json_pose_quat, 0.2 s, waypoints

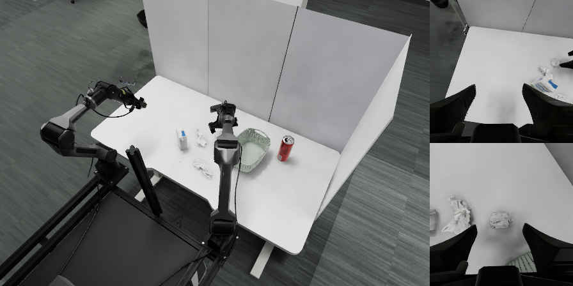R 468 -11 71, 20 27 -94, 81 -59 0, 91. L 258 333 248, 57 6 -82, 15 -99 2, 89. Camera -326 -486 1149, 51 33 -79, 54 -84 0
{"right": {"position": [0.468, -0.011, 0.071], "rotation": [0.076, -0.879, -0.446, -0.150], "gripper": 0.091}, "left": {"position": [0.258, 0.333, 0.248], "rotation": [0.011, -0.951, -0.073, -0.302], "gripper": 0.089}}

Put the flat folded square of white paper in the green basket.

{"right": {"position": [0.473, -0.007, 0.035], "rotation": [0.078, -0.878, -0.447, -0.151], "gripper": 0.090}, "left": {"rotation": [0.010, -0.951, -0.072, -0.302], "gripper": 0.090}}
